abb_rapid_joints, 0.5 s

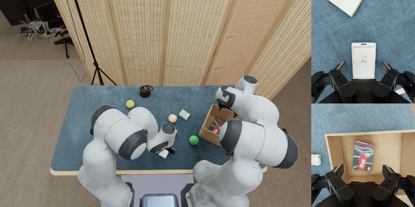R joints -45 -1 23 -135 0 134 -36, 462 -434 201, -1 1 -100, -52 -85 0, 85. L joints -31 13 -12 -156 13 168 -73, 270 -37 26, 0 0 -100, -47 -89 0, 77. Camera -136 39 1189, 56 -1 -83, 1 -100 2
T_ROB_R: MoveAbsJ [-45.1,-0.7,23.4,-134.9,0.5,133.9,-35.7], vmax, fine, tool0;
T_ROB_R: g_MoveTo 84.7;
T_ROB_L: MoveAbsJ [-31.2,12.8,-12.4,-155.8,12.5,168.1,-73.1], vmax, fine, tool0;
T_ROB_L: g_MoveTo 77.4;

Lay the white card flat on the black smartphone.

T_ROB_R: g_MoveTo 84.5;
T_ROB_L: MoveAbsJ [-32.4,13.7,-10.9,-155.6,14.1,168.9,-74.3], vmax, fine, tool0;
T_ROB_L: g_MoveTo 77.8;
